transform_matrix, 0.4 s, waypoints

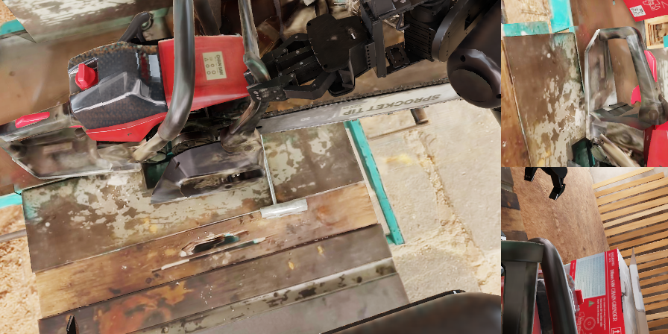R 434 -32 253, 0 96 -27, 96 -7 -26, 15. L 253 336 109, 78 -20 -59, -25 -97 0, 107. Camera 183 50 758, 28 -8 -96, -27 -96 0
right matrix: 0.266 0.964 0.001 0.434 0.259 -0.073 0.963 -0.032 0.928 -0.256 -0.269 0.253; gripper: 0.015
left matrix: 0.574 -0.253 0.779 0.253 -0.148 -0.968 -0.205 0.336 0.805 0.002 -0.593 0.109; gripper: 0.107

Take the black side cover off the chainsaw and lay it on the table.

right matrix: 0.260 0.965 0.001 0.424 0.253 -0.069 0.965 -0.032 0.932 -0.251 -0.262 0.266; gripper: 0.000
